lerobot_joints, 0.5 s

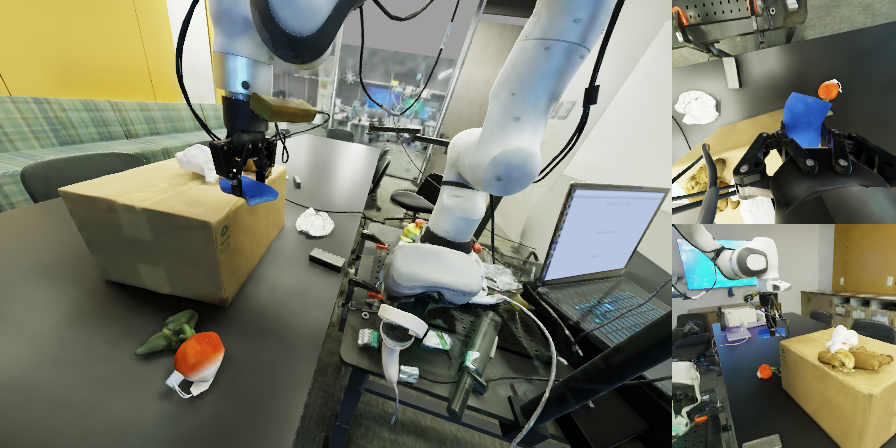R joints 8 -5 15 -133 5 130 29, 458 205 332, 1 1 -100, 15 99 1, 62. Camera 194 565 512, 17 -86 -49, -95 -27 15
{"j1.pos": 8.1, "j2.pos": -5.4, "j3.pos": 14.9, "j4.pos": -132.8, "j5.pos": 4.5, "j6.pos": 130.1, "j7.pos": 28.5, "grip.pos": 69}

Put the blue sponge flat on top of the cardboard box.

{"j1.pos": 6.8, "j2.pos": 9.2, "j3.pos": 13.3, "j4.pos": -112.6, "j5.pos": -0.1, "j6.pos": 123.2, "j7.pos": 18.7, "grip.pos": 25}
